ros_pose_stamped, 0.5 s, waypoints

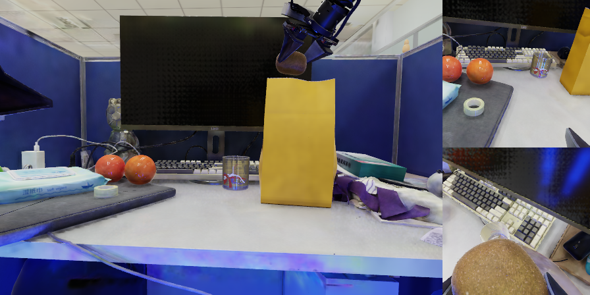R 525 -190 333, 68 44 -59, 53 -85 -1, 62. L 232 228 185, 93 -37 -5, -36 -92 16, 89. Camera -56 -20 158, 100 0 -6, 0 -100 1
right_pose: {position: {x: 0.5248, y: -0.1896, z: 0.3332}, orientation: {x: -0.858, y: -0.244, z: -0.433, w: 0.131}}
right_gripper: {position: 0.0623}
left_pose: {position: {x: 0.2320, y: 0.2280, z: 0.1846}, orientation: {x: 0.720, y: -0.080, z: 0.665, w: 0.182}}
left_gripper: {position: 0.0890}

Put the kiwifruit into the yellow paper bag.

right_pose: {position: {x: 0.5257, y: -0.1896, z: 0.3289}, orientation: {x: -0.860, y: -0.244, z: -0.429, w: 0.131}}
right_gripper: {position: 0.0588}
left_pose: {position: {x: 0.2320, y: 0.2280, z: 0.1847}, orientation: {x: 0.720, y: -0.080, z: 0.665, w: 0.182}}
